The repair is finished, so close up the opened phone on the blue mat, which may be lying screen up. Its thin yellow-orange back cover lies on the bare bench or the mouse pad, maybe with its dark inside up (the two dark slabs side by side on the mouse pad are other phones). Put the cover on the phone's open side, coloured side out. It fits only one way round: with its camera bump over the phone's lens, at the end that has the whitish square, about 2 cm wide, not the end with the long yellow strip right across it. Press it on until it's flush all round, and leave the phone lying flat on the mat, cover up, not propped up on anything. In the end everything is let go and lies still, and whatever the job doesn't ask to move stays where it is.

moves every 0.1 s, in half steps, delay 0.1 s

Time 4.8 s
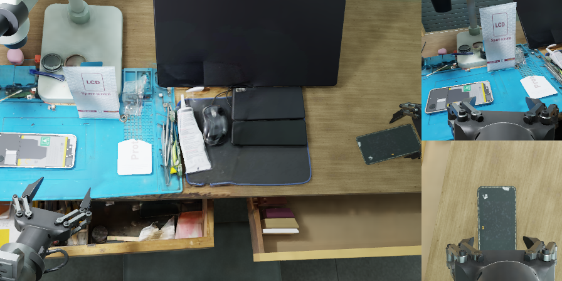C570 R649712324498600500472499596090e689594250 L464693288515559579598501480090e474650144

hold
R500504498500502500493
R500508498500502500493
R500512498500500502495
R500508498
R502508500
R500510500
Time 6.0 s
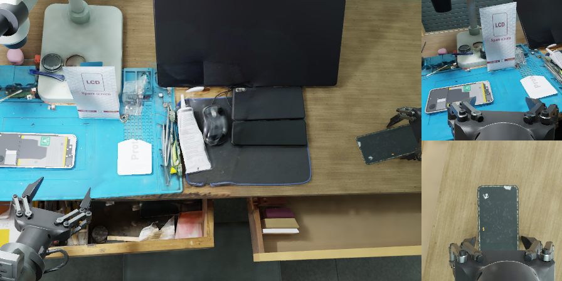C570 R649715323497600500472499596084e688594251 L464693288515559579598501480090e474650144

hold
R500498500
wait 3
R500500500500500500482
R498502500500500500482
R500502500500500500487
R500504498500502500494
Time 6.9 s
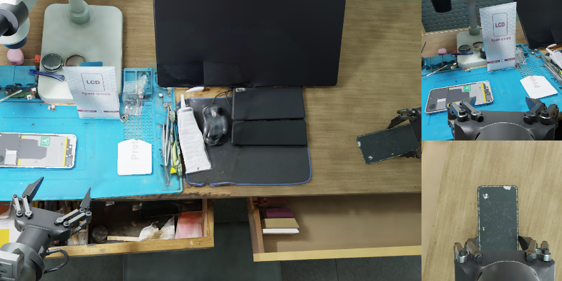C570 R649715324497600500472499596073e688594251 L464693288515559579598501480090e473650144

R500504498500500500494
R500504498500500500494
R500504498500500500504
R500504498
R500504498
R500504498
R500504498
R500504498
R498478498 L516496503496502492500
R496450498 L534490506493504482500
R464426500511490513500 L551480513492506472500
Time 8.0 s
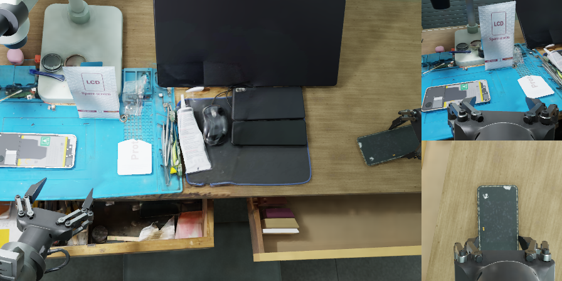C570 R650711322497600498473501596073e690596246 L468693288520560577598494479090e469649146

R434414502521480523500 L561476515490508465500e397448520
R406424491526474533500 L569478514486510463500e366416529
R392434490532472540500 L574488506482510461500
R389448486532472542500 L576486508482510459500
R391456486532470542500 L575482512482510459500e415460557
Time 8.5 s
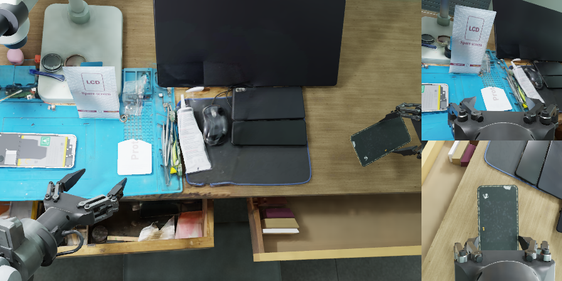C570 R626694320468593516454470584073e694605229 L487685292548556568586456475090e448640155

R391460486532470542500 L573482512484510459500e425470562
R391464484530470542500 L573484512484510459500
R393468480528470540500 L573484514482510459500
R395472476528470538500 L575480516484510459500e440480577
R393470476528470538500 L575480516484510457500e433462587
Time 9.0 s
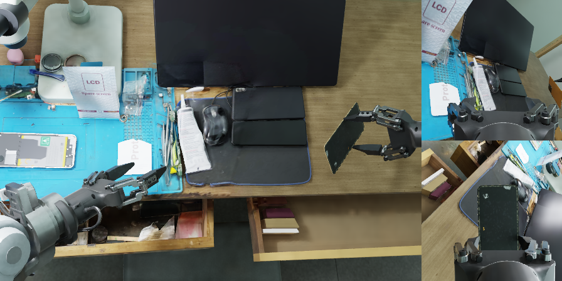C570 R598683317432568525452432555073e694611221 L507678296572540556560424477090e432636172

R393472474526468537500 L576484510482510459500
R393474474526466537500 L573484512482510459500
R395478474526466535500 L577480514484510457500e452470612
R393482470526464533500 L575482516484510459500e471500601
R388482466526462535500e446436677 L574486510482510461500
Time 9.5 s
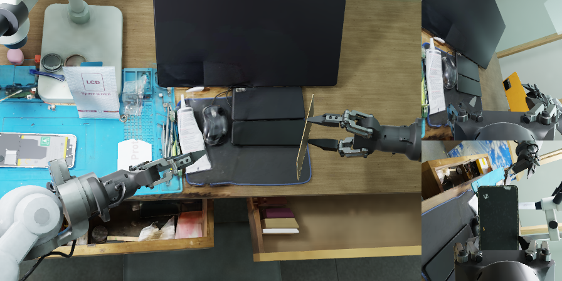C570 R571672313407533518471407521073e691602238 L527672299588516544524404486090e422634193

R392486464524464533500e435470667 L571480512484508459500
R400492467522466529500 L565480516488508461500
R421494476517474521500 L549486515490506471500e522552539
R439494483511480517500 L537488512491504477500e506522542
R466496492505490510500 L520498505497502490500
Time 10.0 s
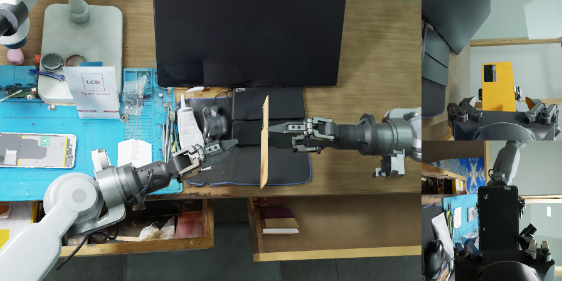C570 R550667307400507498493400498073e680597267 L542667302592493538494400496090e428650201

R486502497 L508502502
hold
R498496502
R498496502
R498496502
hold
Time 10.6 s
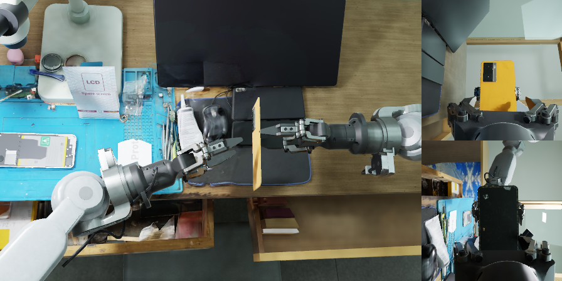C570 R549667306400506497494400497073e677599271 L543667302592492538493400497090e428651204

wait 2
L508502500
L518502499
L528502500500502500493e497498524
L536500498500502500493e494496532
L530498496500502502494
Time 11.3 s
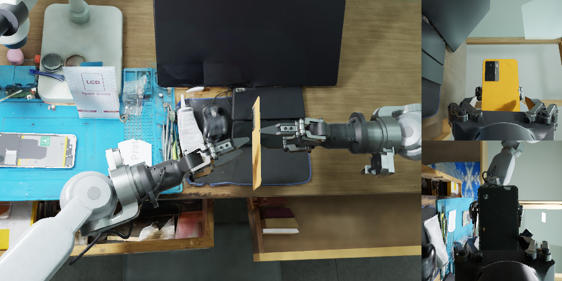C570 R549667307400506497494400497073e677599271 L548668303592492538493400496084e428653206

L526496493
L514494497
L506496498e495496510
Le494492508
hold
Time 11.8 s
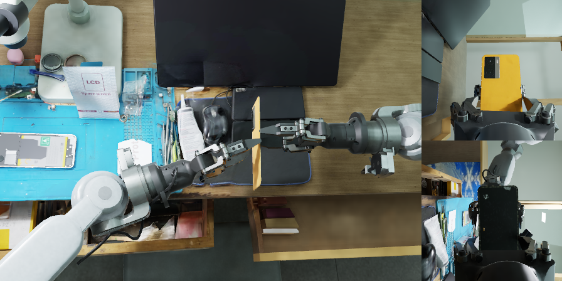C570 R549667307400506497494400497073e677599271 L551668302593492537493400497083e428653209

hold
hold
L498498498500500500479
L498498498500500500479
L500498498500500498485
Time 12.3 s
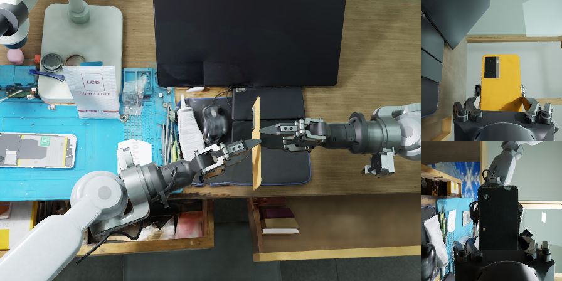C570 R549667307400506497494400497073e677599271 L551668302593492537493400497073e428652209

L500500500500500498489e493492510
L500500500500500500489e493492510
L500498500500502500489
hold
hold
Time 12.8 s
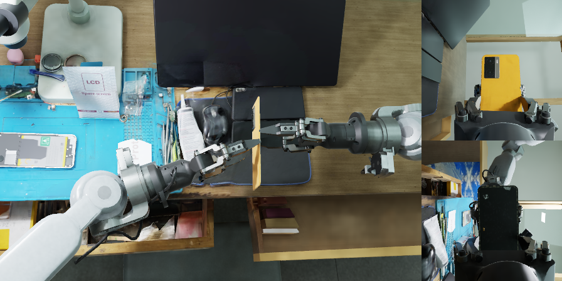C570 R549667307400506497494400497073e677599271 L551668302593492537493400497073e427651210

hold
hold
hold
hold
R500500498500500500517
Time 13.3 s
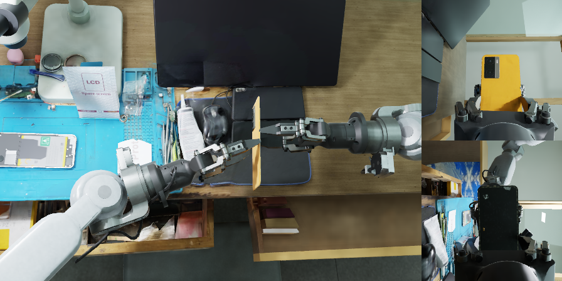C570 R549667307400506497494400497073e677599271 L551668302593492537493400497073e427651210

R500500498500500500517
R500502500500500500513
hold
hold
hold
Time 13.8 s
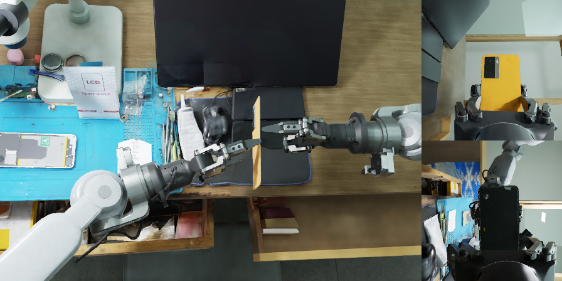C570 R549667307400506497494400497089e678599270 L551667302593492537492400497073e425647210

hold
R522498499 L472504500494494508490
R542496500 L446508501489490513490
R570496506 L424516500483484525490
R586494507 L418522500476478531490
R594494509 L414524495472474537490
R592492509 L416528495470474538490
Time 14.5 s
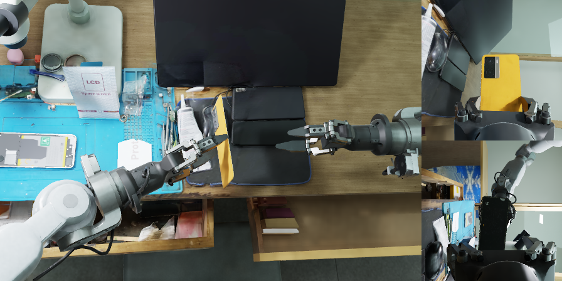C570 R564666305400506495494400497089e683598262 L531673304583520552513402516073e417621208

R574494510e516486467 L420530494470476538490
R558494509e507482480 L420530496470474538490
R530498504 L422530494470472540490
R512498503 L424530496470474540490
L424528498470474538490
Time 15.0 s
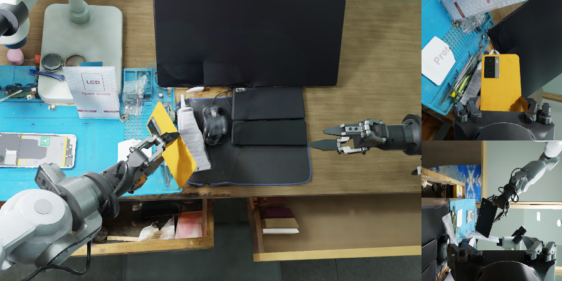C570 R576665307400506497494400497089e686596257 L509682304553562558538422550073e415589211

Re489480517 L420524506470472536490
Re487476521 L423520510472470535490e486612465
L415526511470470538490e489606511
L417524516472472537490
L411530517472470539490
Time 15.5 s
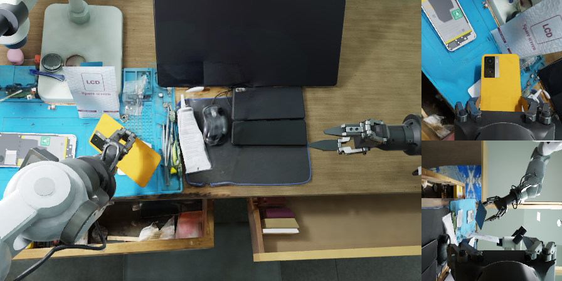C570 R576665306400506497494400497089e684593259 L486691303512589544543456579073e415605210

Re485476523 L409532521472470539490
Re483474527 L411534521472470535490
L411536521474470533490e517550585
L415538517474474531490e509462601
L427528516481480527490
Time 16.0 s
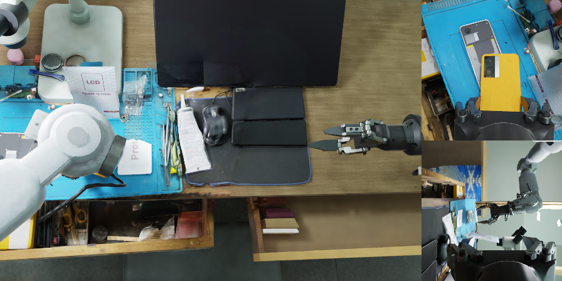C570 R576665306400506497494400497089e683591261 L465700307475595519531489595073e417622228

Re487484517 L427524512481482527490e509418587
Re487484517 L447514509489488517490e507446554
L472502506498494508490
L494500502
hold
